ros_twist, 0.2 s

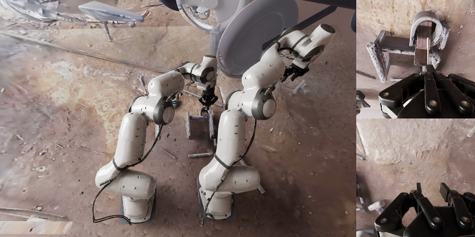R 563 -668 344, 0 1 -100, -3 -100 -1, 46. L 496 -215 140, -46 -4 -89, 7 -100 1, 3. Camera -164 11 1269, 46 -2 -89, -4 -100 1

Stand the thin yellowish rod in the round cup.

right_twist: {linear: {x: 0.000, y: 0.000, z: 0.000}, angular: {x: 0.00, y: 0.00, z: 0.00}}
right_gripper: {position: 0.046}
left_twist: {linear: {x: 0.002, y: 0.001, z: -0.012}, angular: {x: 0.00, y: 0.00, z: 0.00}}
left_gripper: {position: 0.000}
